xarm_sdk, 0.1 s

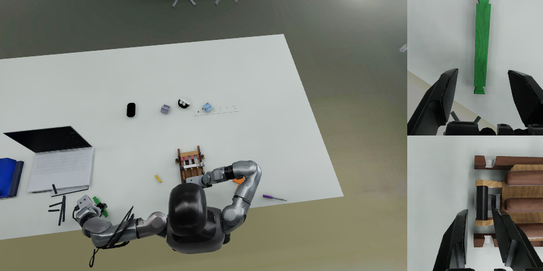R 172 -7 54, -3 46 -89, 100 9 1, 25. L 88 471 48, 20 16 -97, 62 -79 0, 55. Camera 24 -35 1083, 38 -3 -93, -7 -100 0
right.set_servo_cartesian([172.2, -7.0, 53.6, 179.4, -27.2, 95.5])
right.set_gripper_position(262)
left.set_servo_cartesian([87.7, 471.2, 48.4, -179.9, -14.7, 38.2])
left.set_gripper_position(571)

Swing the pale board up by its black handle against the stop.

right.set_servo_cartesian([174.8, 4.9, 50.9, 178.2, -28.3, 96.2])
right.set_gripper_position(260)
left.set_servo_cartesian([87.9, 471.0, 48.4, -179.9, -14.7, 38.2])
left.set_gripper_position(579)
